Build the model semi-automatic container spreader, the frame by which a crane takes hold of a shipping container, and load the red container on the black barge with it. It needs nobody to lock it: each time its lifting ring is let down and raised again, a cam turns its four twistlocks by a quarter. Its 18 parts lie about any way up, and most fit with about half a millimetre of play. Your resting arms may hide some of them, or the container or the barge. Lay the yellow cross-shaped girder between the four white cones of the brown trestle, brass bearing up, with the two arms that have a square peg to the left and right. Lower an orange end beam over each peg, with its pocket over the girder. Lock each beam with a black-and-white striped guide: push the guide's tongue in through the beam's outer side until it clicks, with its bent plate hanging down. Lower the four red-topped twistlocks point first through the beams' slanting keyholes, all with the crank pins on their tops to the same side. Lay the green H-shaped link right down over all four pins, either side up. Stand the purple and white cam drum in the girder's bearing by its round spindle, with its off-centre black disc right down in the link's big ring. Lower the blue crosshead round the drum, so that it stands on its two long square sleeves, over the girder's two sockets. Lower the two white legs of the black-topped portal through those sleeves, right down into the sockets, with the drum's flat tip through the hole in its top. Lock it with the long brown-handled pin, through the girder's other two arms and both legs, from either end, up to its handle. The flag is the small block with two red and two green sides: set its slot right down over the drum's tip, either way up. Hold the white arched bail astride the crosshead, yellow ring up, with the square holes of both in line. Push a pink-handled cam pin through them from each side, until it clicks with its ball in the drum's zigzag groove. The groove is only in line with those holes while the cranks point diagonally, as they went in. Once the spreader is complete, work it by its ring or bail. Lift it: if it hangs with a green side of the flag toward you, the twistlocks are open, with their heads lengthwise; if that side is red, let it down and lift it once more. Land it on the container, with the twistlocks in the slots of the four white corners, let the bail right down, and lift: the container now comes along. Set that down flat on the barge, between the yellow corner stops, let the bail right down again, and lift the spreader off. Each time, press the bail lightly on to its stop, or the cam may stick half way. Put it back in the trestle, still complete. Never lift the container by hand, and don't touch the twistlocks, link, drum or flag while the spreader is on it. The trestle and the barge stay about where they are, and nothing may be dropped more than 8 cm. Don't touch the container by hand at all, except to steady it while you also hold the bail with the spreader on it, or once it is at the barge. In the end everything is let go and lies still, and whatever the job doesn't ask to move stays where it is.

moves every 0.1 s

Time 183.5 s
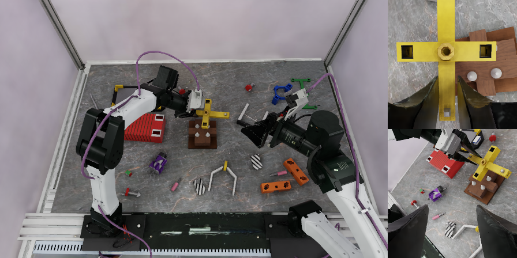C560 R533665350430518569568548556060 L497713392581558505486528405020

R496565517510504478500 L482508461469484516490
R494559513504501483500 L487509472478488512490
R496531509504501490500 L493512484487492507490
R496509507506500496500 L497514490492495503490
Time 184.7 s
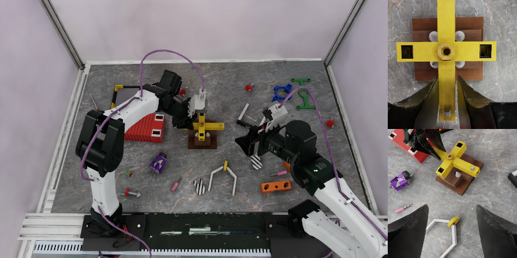C560 R532686354438530572578527556060 L492718382570571499498501400020

R499501499 L502502499
R499502498 L502502499
R499502498 L502502499
R499502499 L502502499
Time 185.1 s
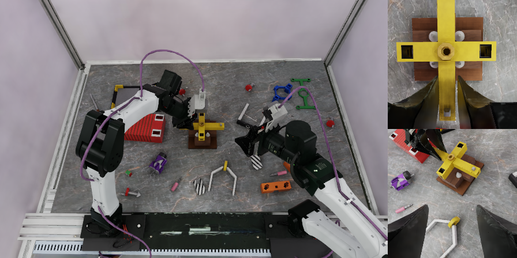C560 R531686354437530572578528557060 L492718382570571499498500400020

L502501499
L502502499
L502502500
L501502500
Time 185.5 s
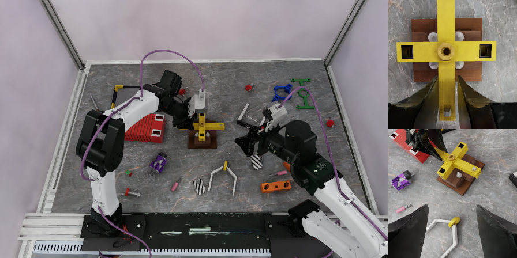C560 R531686354437530571578528557060 L492718381571571498498500400020

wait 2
L501498501
L501498501
L500499504
L500501507501499499490
